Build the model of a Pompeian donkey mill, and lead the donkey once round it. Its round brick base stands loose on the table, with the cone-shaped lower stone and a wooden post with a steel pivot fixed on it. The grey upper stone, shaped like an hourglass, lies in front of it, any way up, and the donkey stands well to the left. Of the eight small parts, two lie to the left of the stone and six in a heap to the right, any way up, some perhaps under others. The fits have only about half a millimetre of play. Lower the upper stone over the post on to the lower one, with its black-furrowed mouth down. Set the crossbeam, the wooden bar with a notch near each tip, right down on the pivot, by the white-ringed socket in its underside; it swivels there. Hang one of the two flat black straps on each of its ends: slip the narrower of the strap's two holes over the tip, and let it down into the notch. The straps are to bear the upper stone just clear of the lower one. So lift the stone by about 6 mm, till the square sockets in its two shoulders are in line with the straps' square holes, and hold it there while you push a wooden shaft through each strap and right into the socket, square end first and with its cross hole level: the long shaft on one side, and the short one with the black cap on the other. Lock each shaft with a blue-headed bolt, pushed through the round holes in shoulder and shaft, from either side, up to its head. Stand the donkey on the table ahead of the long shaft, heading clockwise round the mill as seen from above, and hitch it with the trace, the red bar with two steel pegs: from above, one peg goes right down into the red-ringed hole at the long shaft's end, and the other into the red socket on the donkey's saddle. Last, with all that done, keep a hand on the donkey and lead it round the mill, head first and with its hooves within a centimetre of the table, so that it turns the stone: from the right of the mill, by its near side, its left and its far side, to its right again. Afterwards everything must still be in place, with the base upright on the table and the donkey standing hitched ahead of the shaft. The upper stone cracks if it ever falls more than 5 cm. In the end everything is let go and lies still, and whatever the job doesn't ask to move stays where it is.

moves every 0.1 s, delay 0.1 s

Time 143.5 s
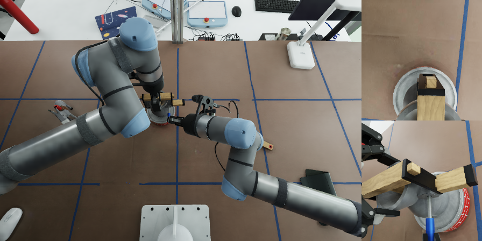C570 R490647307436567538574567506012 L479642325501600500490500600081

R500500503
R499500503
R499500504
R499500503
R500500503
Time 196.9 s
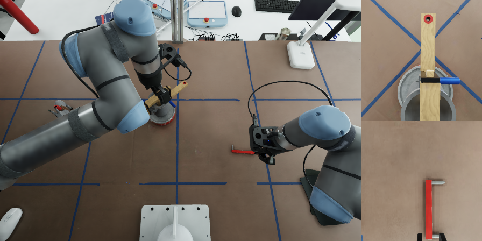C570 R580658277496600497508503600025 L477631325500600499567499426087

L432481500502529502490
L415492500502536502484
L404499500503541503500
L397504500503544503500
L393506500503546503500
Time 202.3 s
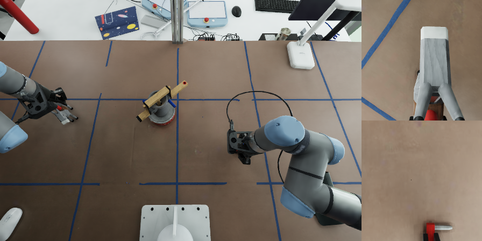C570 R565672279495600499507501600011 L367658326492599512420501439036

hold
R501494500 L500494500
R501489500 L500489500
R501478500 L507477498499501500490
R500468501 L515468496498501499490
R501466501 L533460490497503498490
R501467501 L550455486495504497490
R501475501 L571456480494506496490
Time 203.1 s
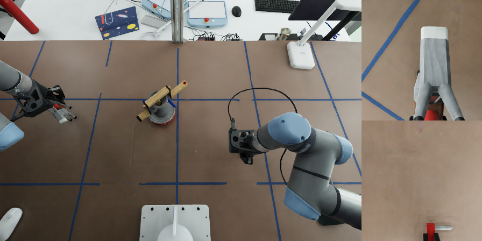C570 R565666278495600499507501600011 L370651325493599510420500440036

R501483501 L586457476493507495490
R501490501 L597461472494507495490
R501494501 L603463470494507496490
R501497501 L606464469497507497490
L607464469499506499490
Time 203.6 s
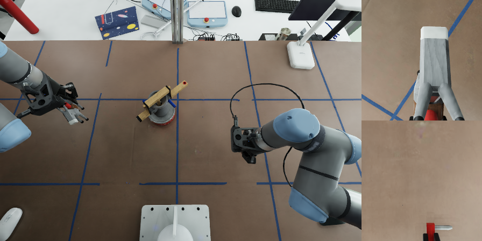C570 R565661278495600499507501600011 L395639318498600504416500446036

L607464470501506500490
L607465470503506501490
L607465471503506501490
L607465471504506502490
L607465471504505502490
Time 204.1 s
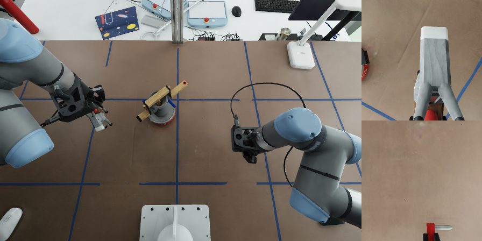C570 R565660279495600499507501600011 L427628310498600505413501451036

L608464470504505502490
L608464470504505502490
L608464470504505502490
L606467473504505502490
L604471477503505502490
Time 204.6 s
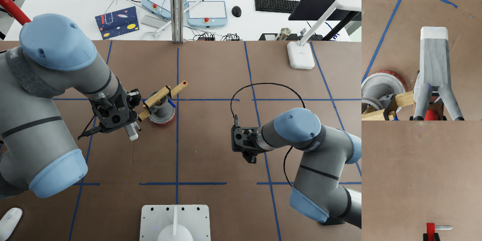C570 R565661279495600499507501600011 L459618302496599510410501456036

L597486491503505502490
L590498504502505502490
L580519525502505501490
L572536542501505501490
L566551556501505500490
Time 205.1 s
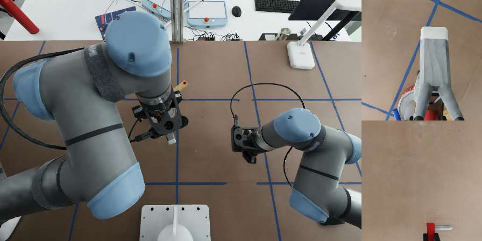C570 R565661279495600499507501600011 L487615301495599513408500461036

L561560565501505500490
L557565571501505500490
L555566574501505500490
L548565568500505500490
L541562561500504500490
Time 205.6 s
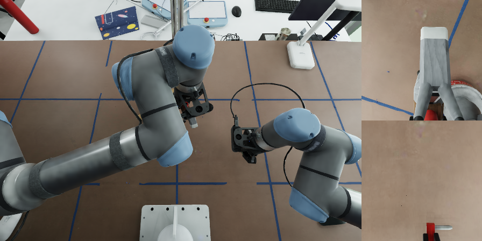C570 R565661278495600499507501600011 L506633320496599514406501466036

L528556546500503500490
L516551534
L506543521
L500537511
L498529506
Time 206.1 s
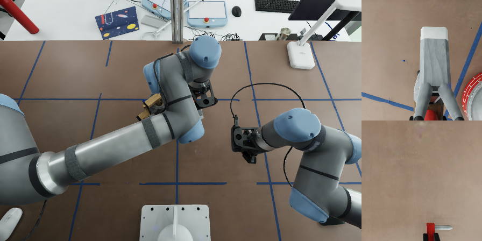C570 R565661278495600499507501600011 L514650333496599514405500469036

L498523502
L500517499
L500512499
L501508499
L501505499
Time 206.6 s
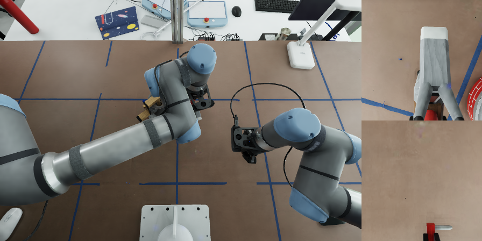C570 R565661278495600499507501600011 L513657334496599514405501469036

L501503499
L501502499
L501501498
L501501498
L501500498
L501500498
R497494506502504503490 L501500498500500500526
R495489511504508507490 L501500498500500500526
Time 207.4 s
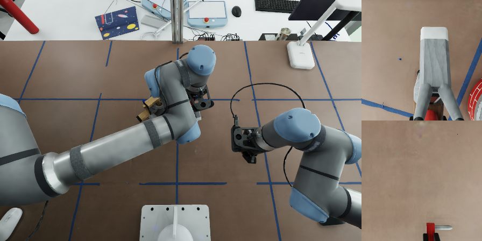C570 R565661278495600499507501600011 L513658334496599514405501469036

R488474525508517516490 L501499498500500500526
R483462536512526525490 L501499498500500500526
R476446551514535536490 L501491498500500500525
R471434561515542545490 L500482500500500500511
R468425568512546554490 L500465500
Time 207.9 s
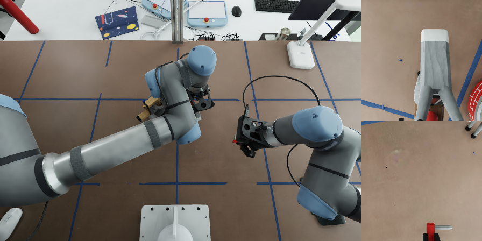C570 R560653287477597511527495596011 L513657334496599514405501469062

R468421572509547559490 L499451500
R468417573505544564490 L499440500501494498468
R468416574501541568490 L500434497503487495468
R468415574497535571490 L502436493505472489468
R468414574495530574490 L505439489507459483490
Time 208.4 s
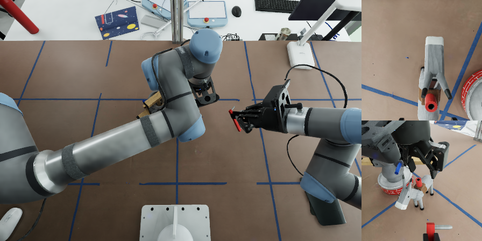C570 R549630309437566541566517573011 L514643333497599515406503465058

R471419569493523571490 L507445485508444476476
R474424564493518568490 L510450481509433470490
R480438551494512556490 L512454478507427465500
R485451541495507544490 L514456475505424461500
R491468527496504529490 L515457475502423457500
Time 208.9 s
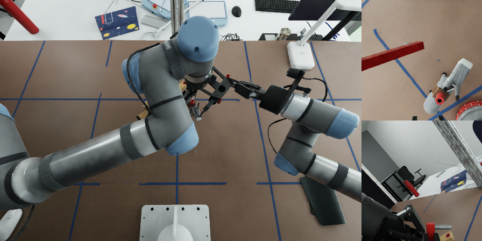C570 R539606329419516557552565556011 L517627329510596526444527422030

R495481517498502518490 L515457474499422453500
R498490509499501510490 L515456473496422450500
R499496505499501505490 L515455473493422446500
R500498503 L515457474491427446500
L514458475489432447500
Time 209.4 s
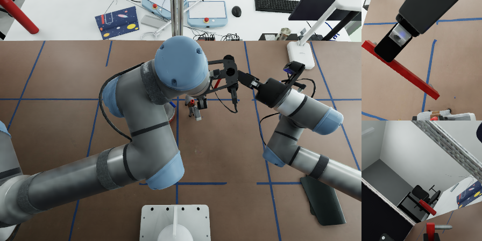C570 R537600334419501558539576553011 L521615322527588540526534410030

L511465479490444454500
L509472483491456462500
L505481489494472475500
L503489493496484485500
L501494497498492492500
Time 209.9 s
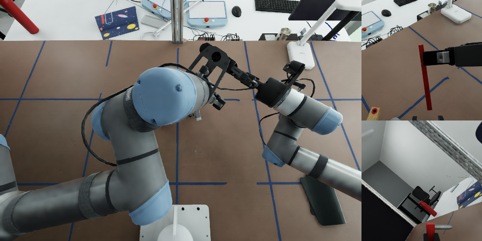C570 R538600334419501559538576552011 L525605316538577551578503437030

L500497498499496496500
hold
hold
hold
hold
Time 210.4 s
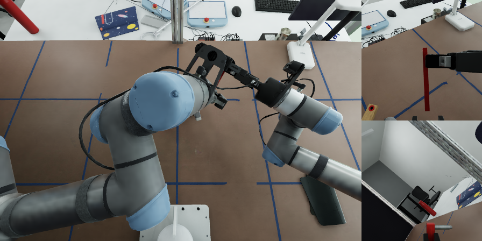C570 R538600334419501559539576552011 L525604315539576552581498441030

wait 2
L504501505
L508502509499499499500
L514504517498498498500
L519504524498498497500
L519508525498498498500
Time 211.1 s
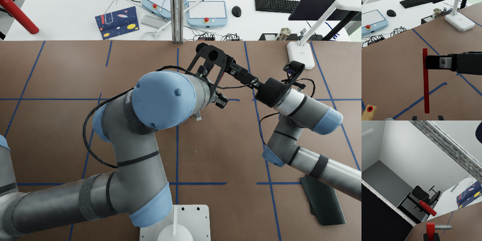C570 R538600334419501559539576552011 L526605317539576552581497442030

L518512524
L515514520
L513515517
L509512513
L507508510
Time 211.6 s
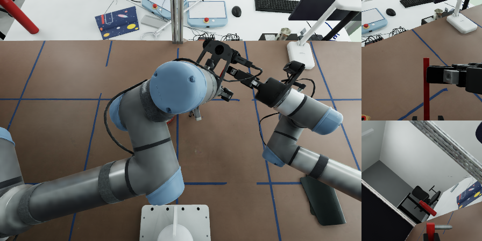C570 R538600334419501559539576552011 L531609323540576551582495443030

L504505507
L503502505
L502500503
L501499503
L501498502500499500470
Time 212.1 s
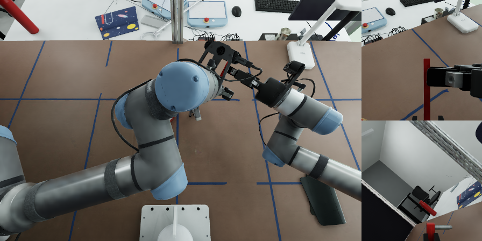C570 R538600334419501559539576552011 L532611324540576551582495443030

L500498502500499500470
L500499501500500500470
hold
L500500501500500500478
L500500500500500500492
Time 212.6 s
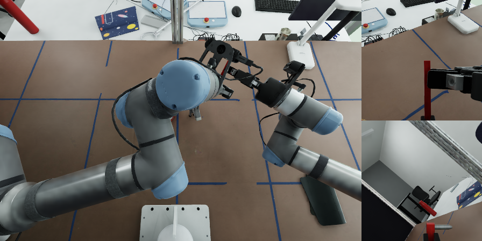C570 R538600334419501559539576552011 L532610325540576551582495444008

L500500500500500500492
L500501500500500500492
R500501499500500500520
R500501499500500500520
R500501499500500500520
R500501499500500500520
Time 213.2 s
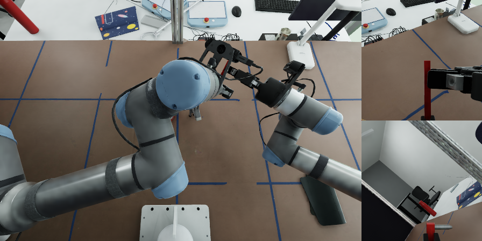C570 R538600334419501559539576552016 L532610325540576551582495444008

R504501497500500500509
R508501494
R519501486500500499500 L498499499499499500492
R528500479499500498500 L497499498498498500492
R541503470494500493500 L492504499490492500492
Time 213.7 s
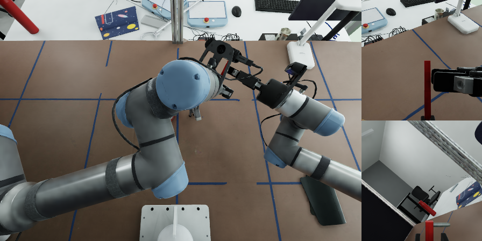C570 R540600333419501559539576552031 L532610325540576551582495444008

R551506463489500487500 L488508499484486500492
R559512458479500477500 L482518502473474502492
R566516456472501469500 L478527504464465503492
R570520455465503461500 L473538507458455506492
R573523453460504456500 L470543509455448509492
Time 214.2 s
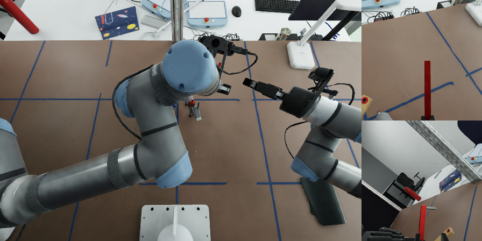C570 R555603322421524557552575541031 L528615325530586541591486462008

R576525452457505452500 L471542509458447512492
R578525450455506450500 L472540509462448514492
R579524449455507449500 L478531507470457513492
R580523447455508448500 L482524505477465512492
R576521449458508450500 L489514503485477508492
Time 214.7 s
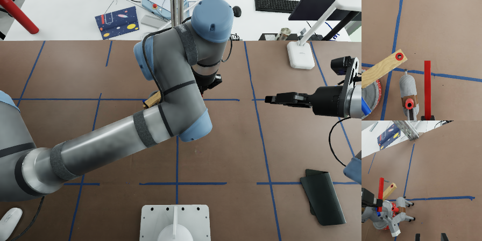C570 R575612310449577539585551511031 L520628328505599511598493517008

R574519450460508452500 L493508502491486505492
R563515456465507458500 L497503501495492503492
R554511461470506464500 L499501501498496501492
R540506469478504474500
R527502478485503483500
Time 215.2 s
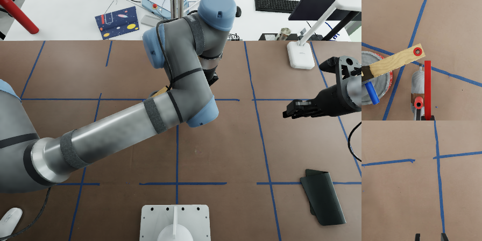C570 R593618299489599510599512493031 L518631328499600501595501533008

R515499487492502491500
R507498494496501496500
R503498498
R501498499
hold
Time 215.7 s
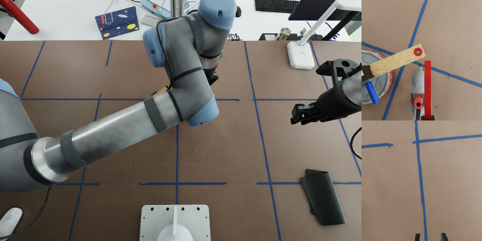C570 R598618295500600500600500491031 L518631328499600501594501534008

hold
hold
hold
hold
hold
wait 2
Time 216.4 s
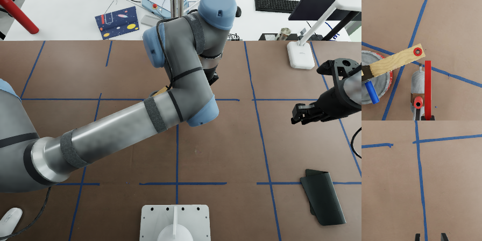C570 R598618295500600500600500491031 L518631328499600501594501533008

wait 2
L496502502498500500492
L493504505496499500492
L487507509494499499492
L482510513492498499492
L484512512492498499492
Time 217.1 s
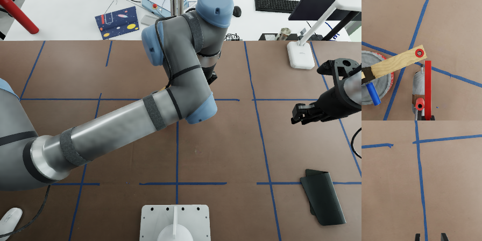C570 R598618295500600500600500491031 L517631329499600498594501534008

L486514510493499499492
L490514507495499500492
L494512505
L497509503
L499505502
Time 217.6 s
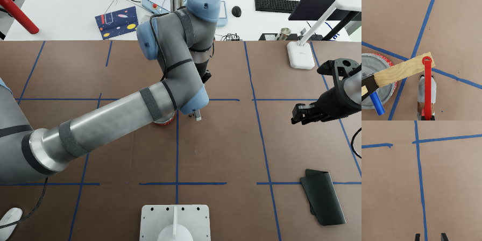C570 R598618295500600500600500491031 L513635332500600492594503535008

L500502501
hold
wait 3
L501501501
L501502501501500500492
L500502500
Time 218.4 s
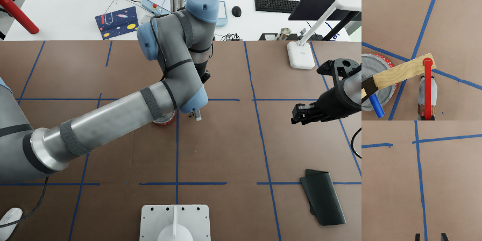C570 R598618295500600500600500491031 L513636332500600491594503535008

hold
L500503500
L500504499
L500504499
L500505498
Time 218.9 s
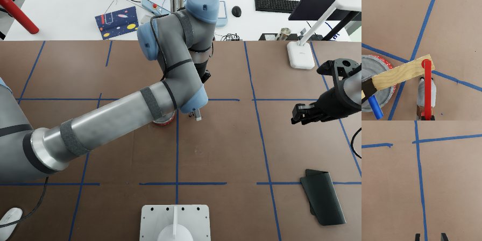C570 R598618295500600500600500491031 L513636333500600492594503535008

L499506498
L499506498
L499506497
L499507497
L499506497
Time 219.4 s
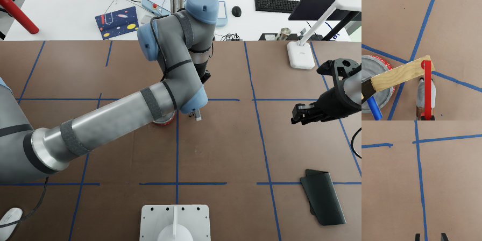C570 R598618295500600500600500491030 L513637333500600493594503535008

L499507497
L499507498
L499507498
L498506498
L499505498
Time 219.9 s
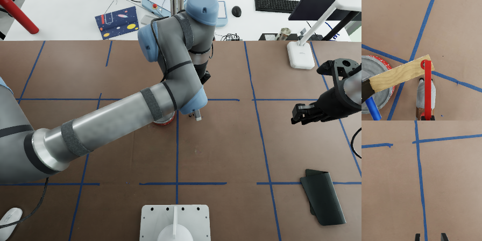C570 R598618295500600500600500491031 L513637333500600493594503535008

L499505498
L498504498
L499505498
L498504498501500501492
L498505498
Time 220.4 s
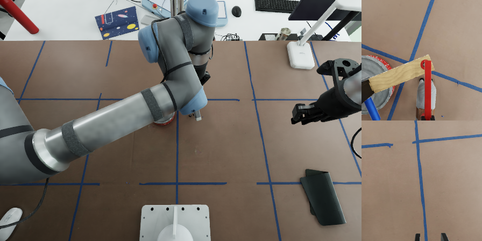C570 R598618295500600500600500491031 L513638333500600492594503535008

L499504499502500501492
L500503499
L501502499
L501502499502500500492
hold
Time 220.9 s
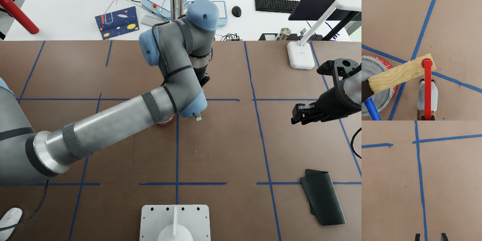C570 R598618295500600500600500491031 L513640332499600494594503535008

L500502500
L500502500502500501492
hold
L500502500
L500502499
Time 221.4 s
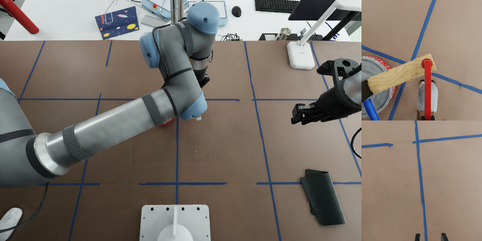C570 R598618295500600500600500491031 L513641332498600496594503535008

L501503499502500500492
L501503499
L500503500
L500502500
L500502500501500500492
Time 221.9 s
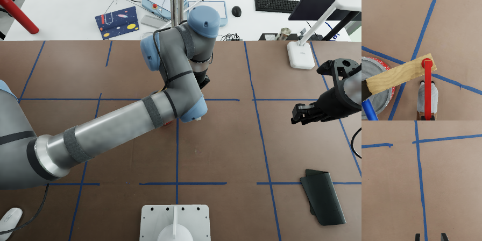C570 R598618295500600500600500491031 L513642332498600497594503535008

L500502500502500501492
L501503499
L501502499
L501502499
L501502500
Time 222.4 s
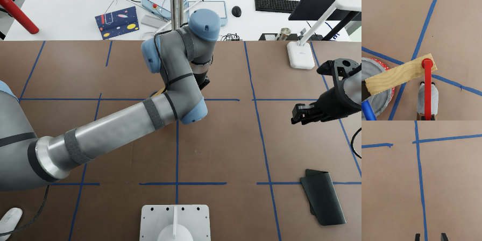C570 R598618295500600500600500491031 L513643332497600499594503535008

L500503500501500500492
L500503500
L500503500
L499503500501500501492
L500504499
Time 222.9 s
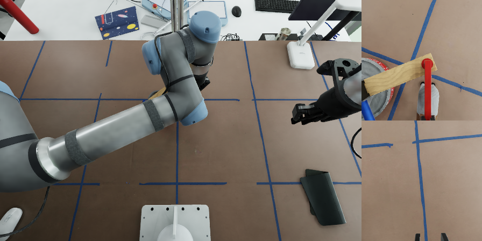C570 R598618295500600500600500491030 L513643332497600499594503535008

L499504499502500501492
L500504499
L500503500
hold
hold
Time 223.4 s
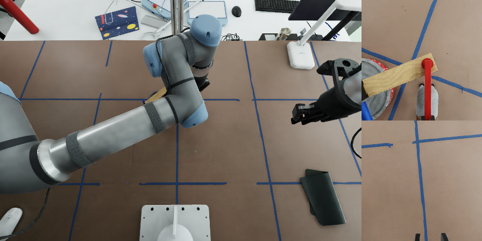C570 R598618295500600500600500491030 L513645332496600501594503535008

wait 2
L500500500
L500499500
L500498499
L500498499
L500498499500500500540
L500498500500500500540
L500498500500500500540
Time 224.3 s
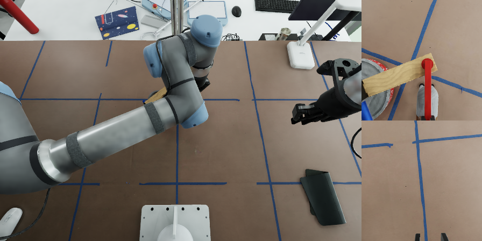C570 R598618295500600500600500491031 L513644332496600501594503535008

L500499500500500500540
L499500502500502499540
L498502504499504497526
L498509506499505497511
L498516508499506496506
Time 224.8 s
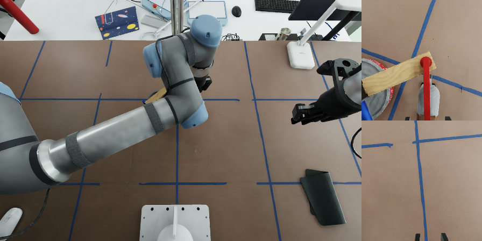C570 R598618295500600500600500491030 L513644332497600501594503534049

L497523508499504497500
L497530506499503498500
L498532504
L498534503
L499528501
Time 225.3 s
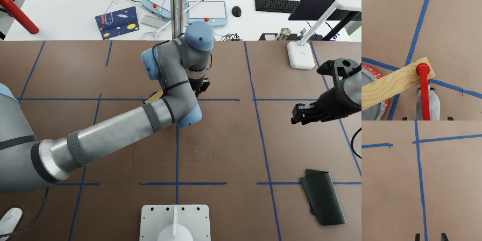C570 R598618295500600500600500491030 L512651334500600500595500530054

L501522500
L502513500
L503507500
L502503500
L502501500
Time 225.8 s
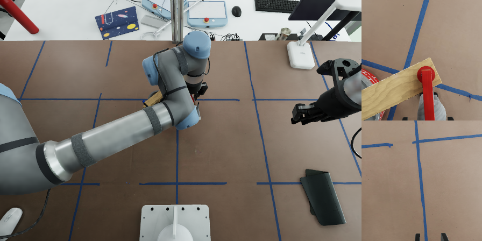C570 R598618295500600500600500491030 L512657334500600500596500530054

L502500500501500500460
L502499500501500500460
L502499500501500500460
L502499500
L502499500500500500460
